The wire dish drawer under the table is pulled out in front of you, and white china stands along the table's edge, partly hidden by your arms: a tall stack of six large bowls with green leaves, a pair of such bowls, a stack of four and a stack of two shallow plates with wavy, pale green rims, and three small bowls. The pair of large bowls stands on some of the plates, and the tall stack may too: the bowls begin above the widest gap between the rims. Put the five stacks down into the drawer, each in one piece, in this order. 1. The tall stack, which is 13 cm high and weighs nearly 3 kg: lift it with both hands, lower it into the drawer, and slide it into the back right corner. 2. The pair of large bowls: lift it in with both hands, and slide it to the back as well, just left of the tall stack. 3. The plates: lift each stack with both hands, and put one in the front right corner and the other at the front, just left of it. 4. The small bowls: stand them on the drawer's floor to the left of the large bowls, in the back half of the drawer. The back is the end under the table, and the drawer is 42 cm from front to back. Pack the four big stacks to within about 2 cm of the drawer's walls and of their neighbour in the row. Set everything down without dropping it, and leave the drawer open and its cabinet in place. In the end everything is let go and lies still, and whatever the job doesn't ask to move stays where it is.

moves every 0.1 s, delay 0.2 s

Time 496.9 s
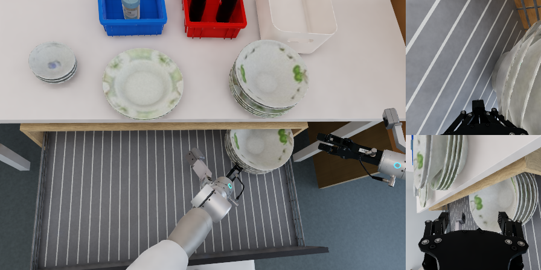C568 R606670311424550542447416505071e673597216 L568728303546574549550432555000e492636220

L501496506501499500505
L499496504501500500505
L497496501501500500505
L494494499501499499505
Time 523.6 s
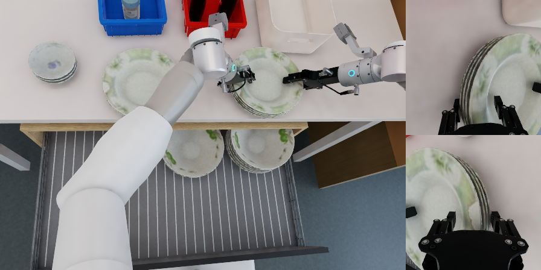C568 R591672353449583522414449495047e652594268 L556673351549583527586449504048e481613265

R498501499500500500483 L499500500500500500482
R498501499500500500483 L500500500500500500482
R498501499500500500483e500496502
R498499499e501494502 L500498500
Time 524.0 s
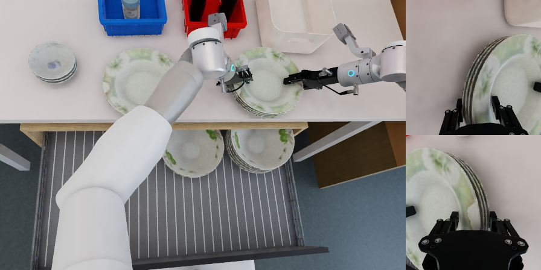C568 R592672353449583522414449496043e652594268 L555673351549583527586449504044e481613265

R498497499 L500496500
R498491499 L500491500
R498486500 L500486501
R498482503 L500482503
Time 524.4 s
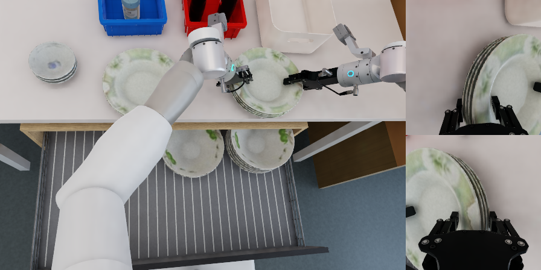C568 R591672353450584522414449497043e652593268 L555673350548583527586449504044e481613265

R498480504 L500480504
R498482504 L501483504
R499486504e503489502 L501486504
R498490504e502491503 L501490504
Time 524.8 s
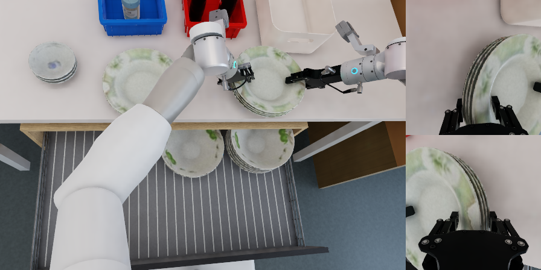C568 R591668352450584521414449497043e653592268 L555669350548584526586449504044e481613265

R498492504 L501492504
R498493504 L500494504
R498494503 L500494503
R498494503 L500494503
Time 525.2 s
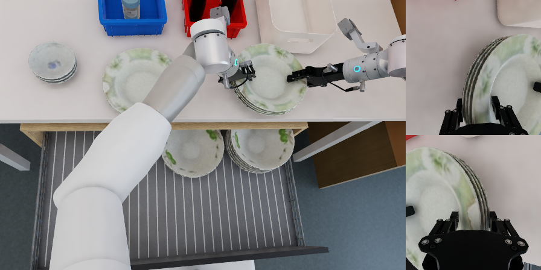C568 R591667352450584521414449496043e654589268 L555667350548584526586449504044e480612265

R498495503 L500495503
R499496502 L501496503
R499497502 L501497502
R499498501 L501498501
hold
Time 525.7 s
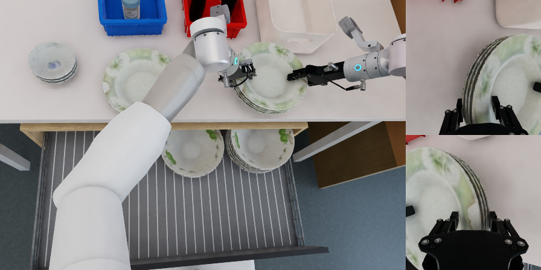C568 R591666353450584522414449496043e654589268 L555666351548583527586449504044e480612265

hold
R499500495 L500500496
R498500491 L500500491
R497501478 L499501478
R497502468 L498501468
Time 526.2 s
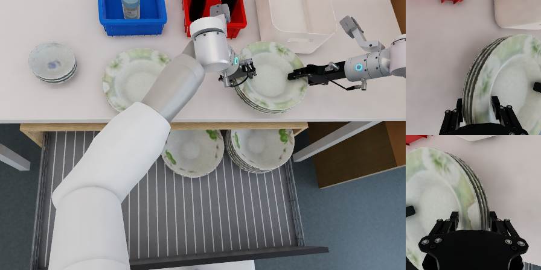C568 R591665352449583522414449496043e655589267 L555666350548583527586449504044e479613264

R496503462 L498502462
R496503460 L498502461
R496502461 L498502462
R496503461 L498502461
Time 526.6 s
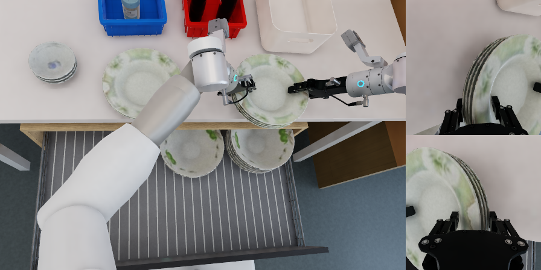C568 R590665341449583523414449496043e662588260 L554665339548583528586449504044e474618257

R496503460 L498503460
R496503459 L498503460
R497503474 L499502474
R497503473 L499502474
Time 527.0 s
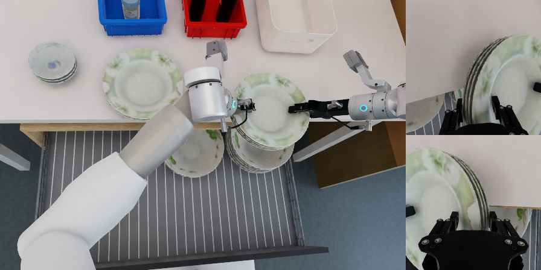C568 R589665327449583523414449496043e668586252 L553665324548583528586449504044e467622248

R497502467 L499502467e483499485
R496504458 L499503459e479499481
R497504472 L499503473
R496505473 L498505473
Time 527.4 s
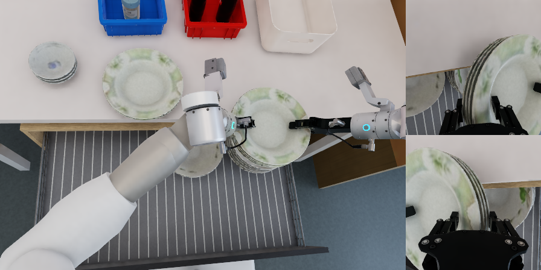C568 R588665316449583523414449496043e672583245 L552665313548583528586449504044e462623241

R495507467 L497506467
R494509458 L497509458
R492514460 L495514460
R490518462 L492518462e480494477
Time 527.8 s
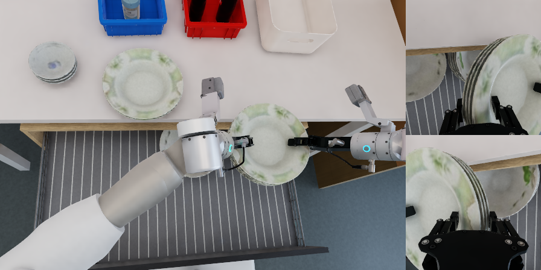C568 R587666305449583523414449496043e675581240 L551667302548583528586449504044e457623234

R489521463498498500490 L491520462e481492477
R488524466e499512494 L490524466498500500490
R486528471e496517497 L489528470
R485530472 L488530472
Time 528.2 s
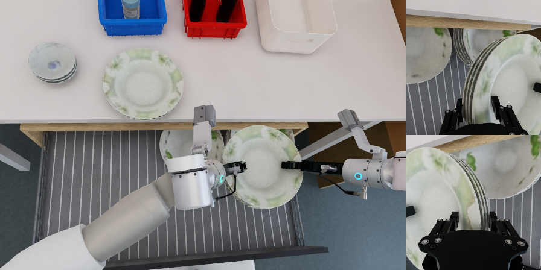C568 R584672292449583523414449495043e676581237 L547673290548583529586448504044e450621225

R485531474 L488531474
R485533475 L488533475498500500490
R485533477498498501490 L488533476
R490535478 L492535478
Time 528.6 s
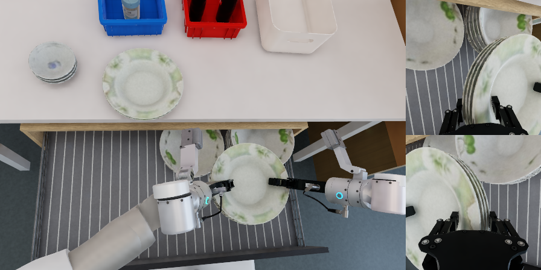C568 R579683284449583523414449495043e674588237 L542684282548583529586448505044e445618217

R494536479 L497537479499500500490
R497534481 L499534481
R502534483 L504534483
R506536486 L509536485
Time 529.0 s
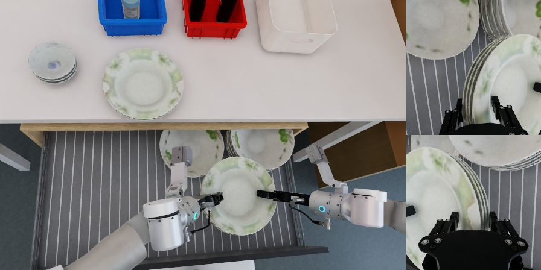C568 R576695278448583522415448494042e670595238 L539696276548583529585448505044e444617212

R508532486 L510532486
R508532486 L511532486
R509535487 L512535488
R506525488 L509525489
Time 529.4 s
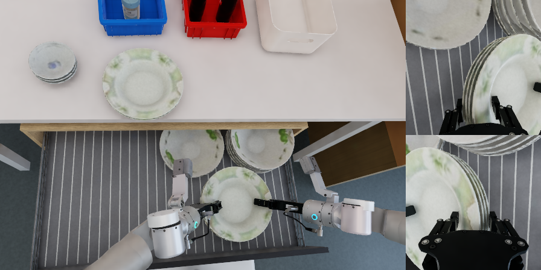C568 R578708275448583521415448494042e668600238 L541709272548583529585448505043e448621211

R502519489e495511494 L505519489
R500518490e494512494 L502519490
R499518489 L502518489
R499514490 L502513491
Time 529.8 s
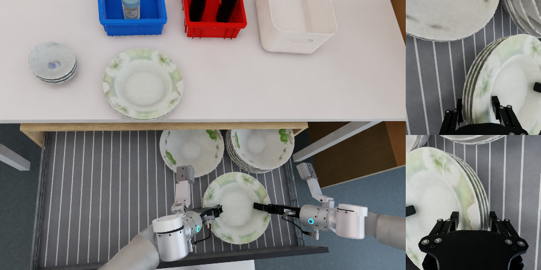C568 R580717273448583521415448494042e666604237 L544718270548583529585448505043e453624211

R499509493 L502509494
R499507494 L502507494
R499504494500499499514 L502504495499500501514
R499502495500499499514 L502502495499500501512
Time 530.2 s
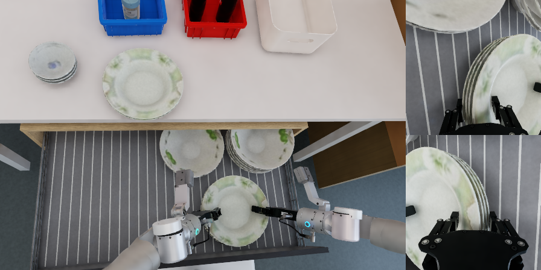C568 R581721272448583521415448494042e664607236 L544722269548583529585448506043e455625211

R499502494499499500511 L502501495499500500510
R501504493 L499504494
R502504493 L499504494
R502504494 L499504494
